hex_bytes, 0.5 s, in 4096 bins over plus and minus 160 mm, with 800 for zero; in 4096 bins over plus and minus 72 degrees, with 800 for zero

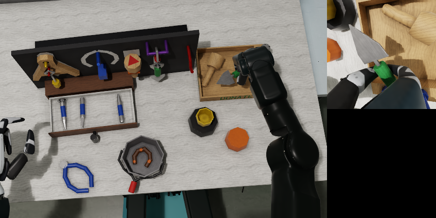R 215 1157 454, -3 98 -22, 2 22 98, 0, tips -9 87 194, 0 107 195, -12 80 139, -35 88 135, -57 99 133. L -326 989 272, 67 35 66, -40 -58 71, 25, tips -16 84 185, -7 162 173, 5 111 123, 28 117 119, 51 127 115. Camera 1231, 0 95 30, 100 0 0

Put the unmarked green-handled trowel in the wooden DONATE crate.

88E8158D47F38FCA06FFF800800800800800800800800800800800800800800800800800800800800800B26800800800800800800800800800800800800800800800
